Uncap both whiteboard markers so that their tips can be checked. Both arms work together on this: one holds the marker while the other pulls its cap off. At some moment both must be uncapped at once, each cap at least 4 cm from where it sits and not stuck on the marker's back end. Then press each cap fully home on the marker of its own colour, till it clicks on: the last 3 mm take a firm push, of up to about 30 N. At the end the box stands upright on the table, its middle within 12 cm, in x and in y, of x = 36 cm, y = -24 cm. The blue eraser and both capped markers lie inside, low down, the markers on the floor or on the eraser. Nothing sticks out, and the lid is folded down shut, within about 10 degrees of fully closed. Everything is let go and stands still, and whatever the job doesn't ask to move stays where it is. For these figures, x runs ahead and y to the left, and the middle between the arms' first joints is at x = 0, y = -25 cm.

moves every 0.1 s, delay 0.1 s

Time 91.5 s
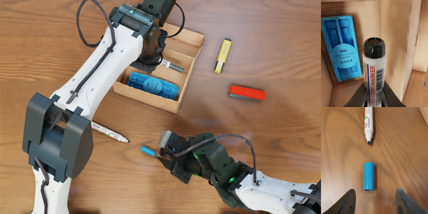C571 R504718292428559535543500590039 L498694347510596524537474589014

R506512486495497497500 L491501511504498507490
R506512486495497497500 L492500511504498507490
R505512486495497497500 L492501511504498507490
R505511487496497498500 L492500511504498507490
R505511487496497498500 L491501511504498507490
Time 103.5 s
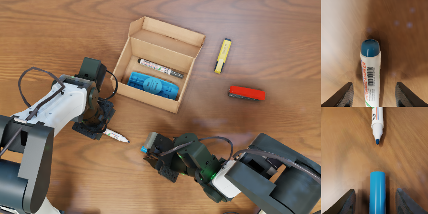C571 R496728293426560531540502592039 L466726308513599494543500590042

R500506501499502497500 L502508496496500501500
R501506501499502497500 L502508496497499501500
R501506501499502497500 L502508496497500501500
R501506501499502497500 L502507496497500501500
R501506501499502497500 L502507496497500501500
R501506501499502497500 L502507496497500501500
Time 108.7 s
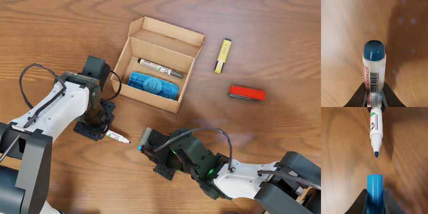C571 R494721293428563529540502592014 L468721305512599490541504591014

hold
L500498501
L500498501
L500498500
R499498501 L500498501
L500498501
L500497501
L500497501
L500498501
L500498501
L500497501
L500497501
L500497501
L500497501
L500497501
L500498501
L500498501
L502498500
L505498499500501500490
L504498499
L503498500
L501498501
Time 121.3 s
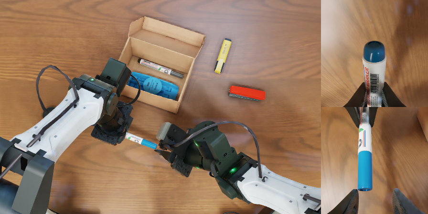C571 R504713295427560531541503591030 L481713302522597491538501592015

R539496506499492498492 L498462537517496505490
R522492502501490500500 L496469532515497506490
R516484508504489503488 L496471533514496507490
R520482513504489503488 L498472535514496508490
R526482517504490502500 L501468541516496508490
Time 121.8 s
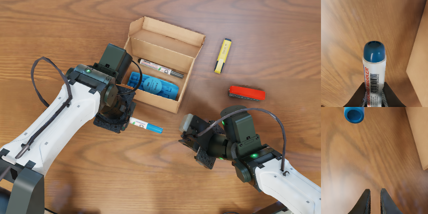C571 R519713299429565527540505592007 L485702310526596502534489593015

R522485523504489502496 L501475546515496511490
R518489527504489503500 L500485549513496514490
R516491528503491503500 L499494551511497516490
R513494530503492503500 L498499552511497517490
R510495533502493502500 L498499554511497518490
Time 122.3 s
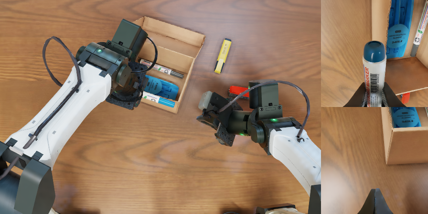C571 R529709312427564525535504594000 L492694324524596515533478592014

R510498535501495502500 L498499555511498518490
R507498522501496502500 L493500541510498516490
R508499522500497502500 L491500536510498515490
R509500525498497502500 L491499536509498515490
R511500535498498502500 L494499541509498516490
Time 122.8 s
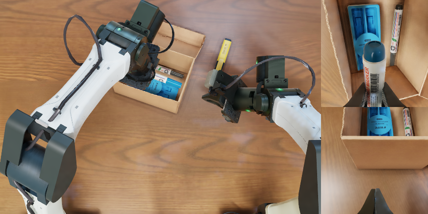C571 R532708326426563524532501595000 L496694337517596521534475591014

R508500522499498503500 L491501532508498515490
R507502522499498503500 L487501522507499513490
R507505526498498503500 L485499515506499512490
R508506530497498502500 L485499515506499511490
R507508527497498502500 L485499515506498511490
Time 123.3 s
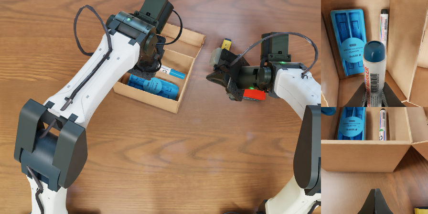C571 R535709339426563524531500595000 L498695342513596523535474590014

R505509522498498503500 L486500514506499511490
R504510519498499503500 L486500514506499511490
R503510513497499503500 L486500514506499510490
R502507507497499503500 L486500514506499510490
R502506505497499503500 L486500514506499510490
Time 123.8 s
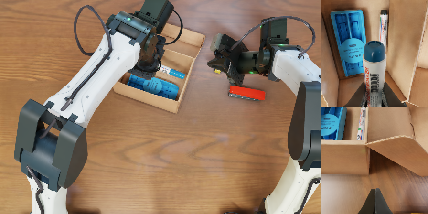C571 R537712351426563524531500595000 L498694343512596523535474590014

R502506505496499503500 L486500514506499510490
R502506505496499502500 L486500514506499510490
R502507503496499502500 L486500514506499510490
R502507503497499502500 L487500513505499510490
R503508503496499502500 L489499512504499508490
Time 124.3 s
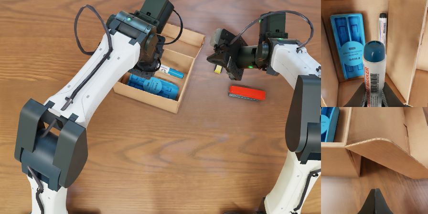C571 R537713355426563524530499595000 L497694344510596525535473590014

R502508501496500502500 L490499508503499507490
R502506499496500502500 L491499505503499506490
R502505497496500502500 L491500504502499505490
R502505497496500502500 L491500503502499505490
R502505496496500502500 L492500503502499505490
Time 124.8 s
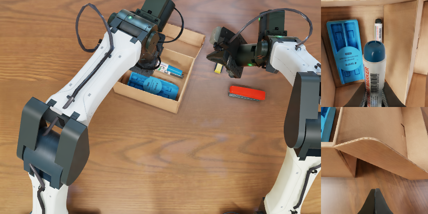C571 R537714357426563524530500595000 L497694345508596527536472589014

R502505496496500502500 L492500503502499505490
R502505496496500502500 L492500503502499505490
R502505496496500503500 L492500503501499505490
R502505496496500502500 L492500503501499505490
R502504496497500502500 L493500503501499504490
R501502496497499502500 L494500502501500503490
R501502496497499502500 L494500502501500503490
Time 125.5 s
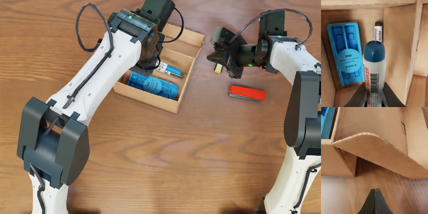C571 R537714357426563523530501595000 L496694346506596527536472589014

R501502497498499502500 L494500502501500503490
R501502497 L494501502501499503490
R501502497498500502500 L494500502501499503490
R501502497498500502500 L494500502501499503490
R501503497498500502500 L495500502501499503490
R501503497498500502500 L495500502501499503490
R501503496497500502500 L495500502501499503490
R501503496497500502500 L495500502
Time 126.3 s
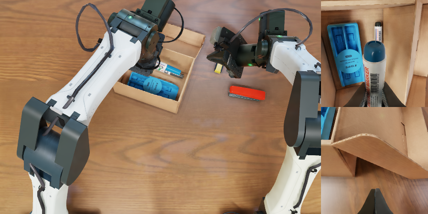C571 R537714357426563523530500595000 L496694346506596527536472589014

R501503496497500502500 L495500502
R501503496497500502500 L496501501
R501503496497500502500 L497500501
R501503496497500502500 L498501500
R501503496497500502500
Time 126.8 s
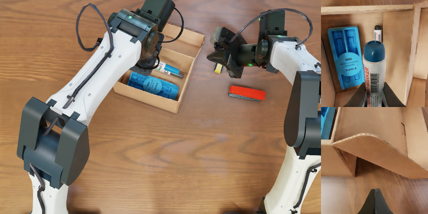C571 R537714357426563523530501595000 L495694346504596528536472589014

R501502497
hold
hold
hold
hold
hold
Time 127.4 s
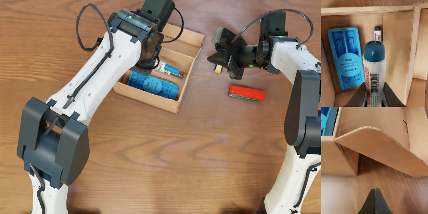C571 R538715356425562522530503595000 L495694346504596528536472589014

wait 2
R497502501 L500509502500500502490
R494503502 L500518505501501503490
R491504504500501500500 L502530509501501505490
R490504505 L502539508501502507490
R490504502 L502544506500502508490
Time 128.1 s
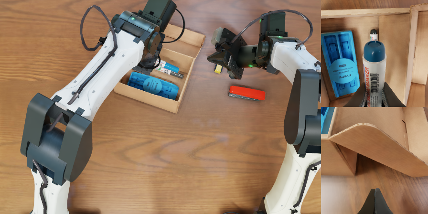C571 R538715357425561523531502595000 L495699349502595531537471588014

R492504499 L501543504500502508490
R495504498 L501538502500501506490
R496503499 L502534501500501504490
R496503499 L502531499499501503490
R496503499 L503530498
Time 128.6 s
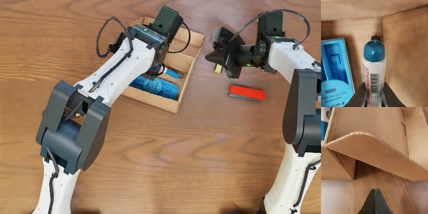C571 R536716358424561523531503595000 L497713352496595532540472587014

R496503499 L502525497
R496503499 L502520496
R496503499 L500513496
R498503498 L500508496
R500503498 L499507496499500501507
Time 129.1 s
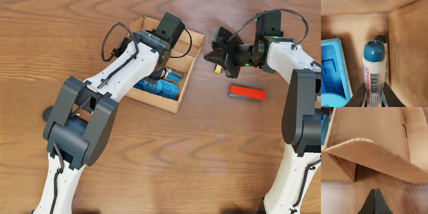C571 R535716358424561523531503595000 L498720353495595532541473587014

R500503498 L500506496
R500503498 L500506496
R500503498 L500506497
R500503498 L500506497
R500503498 L500506497499500500514
R500503498 L500505497500500500513
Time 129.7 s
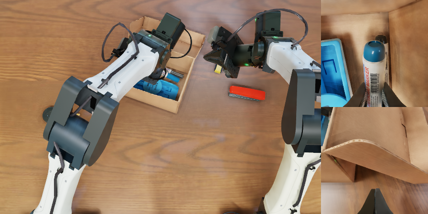C571 R535716358424561523531503595000 L498720353495595531541473587017

R500503498 L500505497500500500507
R500503498 L499505496
R500503498 L499505496
R500503498 L499504496
R500502498 L500503497
